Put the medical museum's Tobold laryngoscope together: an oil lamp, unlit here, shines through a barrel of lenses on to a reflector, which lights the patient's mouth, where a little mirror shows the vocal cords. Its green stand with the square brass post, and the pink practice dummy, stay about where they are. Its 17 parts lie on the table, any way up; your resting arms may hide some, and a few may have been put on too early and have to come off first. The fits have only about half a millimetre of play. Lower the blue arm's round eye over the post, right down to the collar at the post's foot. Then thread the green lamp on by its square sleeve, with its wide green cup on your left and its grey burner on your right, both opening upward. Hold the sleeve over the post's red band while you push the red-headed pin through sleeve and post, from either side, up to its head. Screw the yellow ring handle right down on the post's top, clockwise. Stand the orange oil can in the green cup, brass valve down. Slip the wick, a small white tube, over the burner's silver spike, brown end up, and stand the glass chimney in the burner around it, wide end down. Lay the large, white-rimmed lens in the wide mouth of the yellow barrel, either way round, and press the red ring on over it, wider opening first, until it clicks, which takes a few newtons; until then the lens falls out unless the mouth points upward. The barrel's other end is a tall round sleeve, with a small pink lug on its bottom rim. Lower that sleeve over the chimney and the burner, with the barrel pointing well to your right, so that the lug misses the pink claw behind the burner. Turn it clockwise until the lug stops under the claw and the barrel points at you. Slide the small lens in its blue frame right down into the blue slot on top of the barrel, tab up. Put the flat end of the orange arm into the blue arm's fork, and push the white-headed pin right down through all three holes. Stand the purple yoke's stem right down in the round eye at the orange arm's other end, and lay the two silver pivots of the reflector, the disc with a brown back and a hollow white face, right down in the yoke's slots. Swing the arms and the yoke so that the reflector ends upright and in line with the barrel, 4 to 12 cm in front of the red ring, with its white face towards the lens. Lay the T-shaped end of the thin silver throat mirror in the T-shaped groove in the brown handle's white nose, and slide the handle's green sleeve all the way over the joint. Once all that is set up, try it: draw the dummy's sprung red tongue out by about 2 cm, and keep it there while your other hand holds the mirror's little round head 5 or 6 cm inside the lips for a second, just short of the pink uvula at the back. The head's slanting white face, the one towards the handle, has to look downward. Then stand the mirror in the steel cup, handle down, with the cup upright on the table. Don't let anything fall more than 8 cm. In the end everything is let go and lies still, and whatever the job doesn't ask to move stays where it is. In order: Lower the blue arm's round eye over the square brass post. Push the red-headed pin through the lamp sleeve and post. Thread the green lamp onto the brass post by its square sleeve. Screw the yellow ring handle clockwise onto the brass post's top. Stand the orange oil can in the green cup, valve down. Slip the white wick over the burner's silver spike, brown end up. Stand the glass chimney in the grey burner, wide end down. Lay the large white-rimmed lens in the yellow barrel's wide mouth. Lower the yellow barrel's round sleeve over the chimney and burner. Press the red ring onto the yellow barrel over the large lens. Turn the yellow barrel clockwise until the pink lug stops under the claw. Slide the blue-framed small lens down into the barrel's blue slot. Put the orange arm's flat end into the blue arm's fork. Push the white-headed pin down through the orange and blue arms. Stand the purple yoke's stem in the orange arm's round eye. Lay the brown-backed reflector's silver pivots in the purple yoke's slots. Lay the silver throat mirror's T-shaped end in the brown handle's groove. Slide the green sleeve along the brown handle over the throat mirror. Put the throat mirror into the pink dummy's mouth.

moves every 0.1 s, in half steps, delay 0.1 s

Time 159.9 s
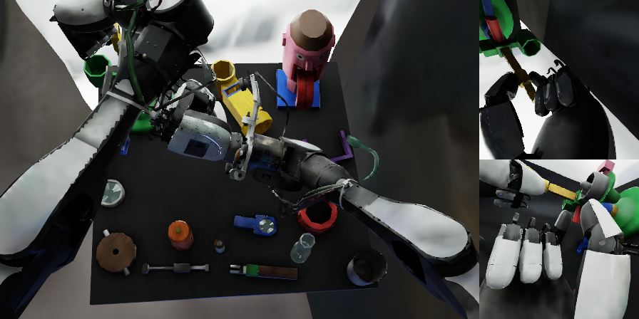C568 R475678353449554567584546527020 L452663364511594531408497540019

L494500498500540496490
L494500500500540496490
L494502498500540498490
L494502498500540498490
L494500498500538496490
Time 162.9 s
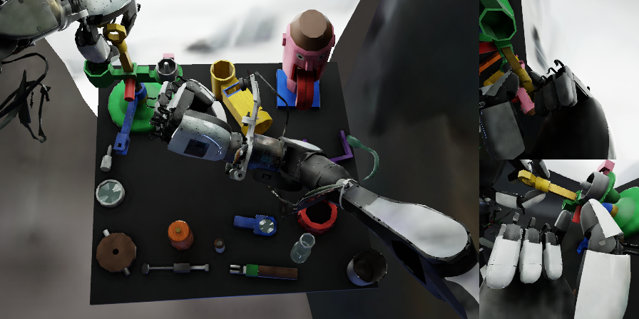C568 R475678353449554567584546527020 L452663365535593489536498593019

hold
hold
hold
hold
L498500500500514500490
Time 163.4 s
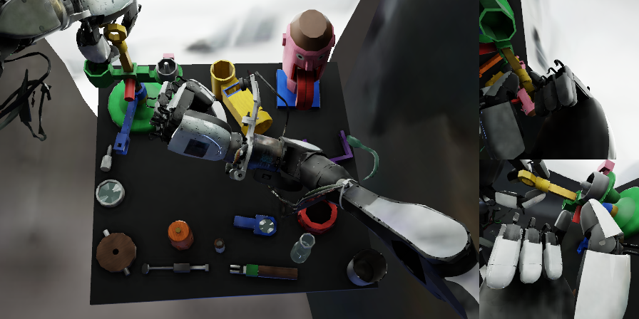C568 R475678353449554567584546527020 L452663365533594488537499593019

L498502500500526500490
L504502500496530496490
L504502500496532498490
L506502500496528498490
L506504500498524500490
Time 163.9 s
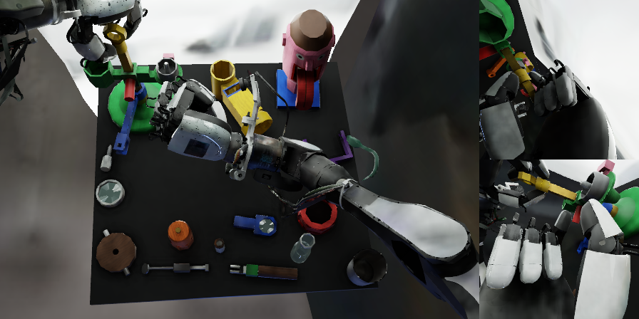C568 R475678353449554567584546527020 L452663365529594482558498581019

L506502500498514500490
L506502500
L504504500
hold
L498504500
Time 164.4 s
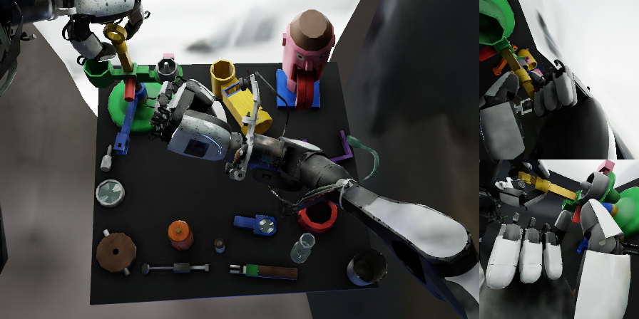C568 R475678353449554567584546527020 L452663365528594479565498576019

L498504500
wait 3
L498502500500500502526
L498502500500500502526
L498502500500500500517
L504492500500500496511
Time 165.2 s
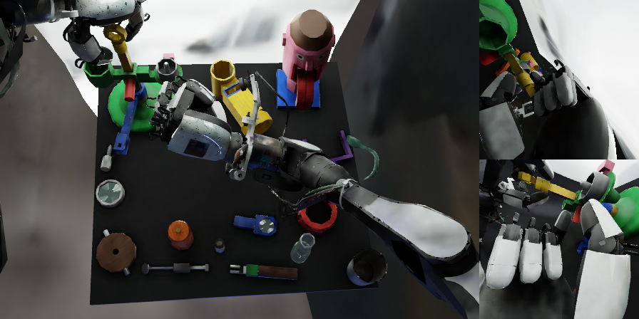C568 R475678353449554567584546527020 L451665365525594478564501576029

L506490500500500496507
L506490502502502496506
L504492502502500496505
L506492500500500496505
R517508477498492492507 L506470498
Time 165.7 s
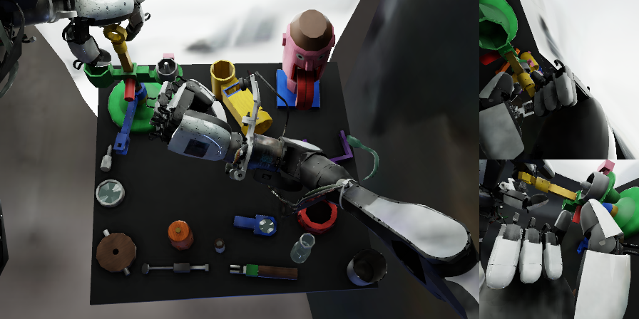C568 R475678353449554567584546527020 L451665365526594478565500576034

R534514452495482486507 L510444496
R544512456497482486506 L510442496
R554512459497484484510 L504442496
R554512452495482482510 L498442490
R548508458497486484508 L492450492
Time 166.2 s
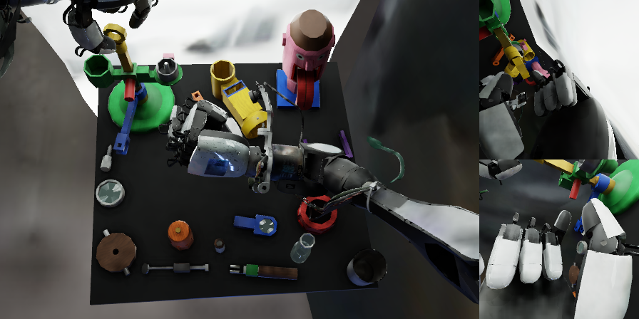C568 R479681344445561558584541536023 L456654363527593477566500575034

R544506454497486484512 L485462481497494488506
R541504444495482480511 L478472467491488474506
R532502458497486484509 L471486475493490480505
R526496457499486484513 L463494472491488480506
R520494445495482480511 L470494461485486475506
